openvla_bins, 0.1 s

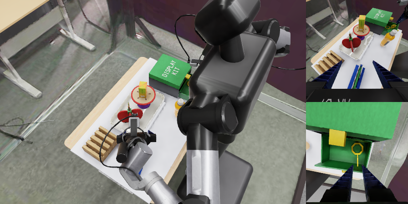R 288 -136 1406, -23 47 85, 31 -79 52, 29. L -73 137 1072, -4 -29 96, 100 -4 3, 103. Camera 1182, 0 -55 -84

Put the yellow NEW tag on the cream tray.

127 128 128 128 128 128 73 128 128 128 128 128 128 255
